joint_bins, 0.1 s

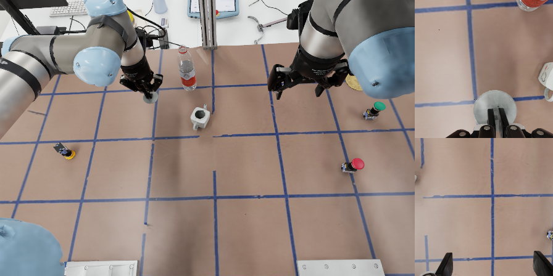R joints 96 -92 90 -93 -93 6, 489 -208 356, 7 -5 -100, -1 -100 5, 88. L joints -94 -110 -85 -75 90 -1, 615 203 211, 0 0 -100, -6 -100 0, 8. Camera 179 -16 810, 41 4 -91, -1 -100 -5

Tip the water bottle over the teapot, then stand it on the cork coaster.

128 128 128 128 128 128 255 128 128 128 128 128 128 1
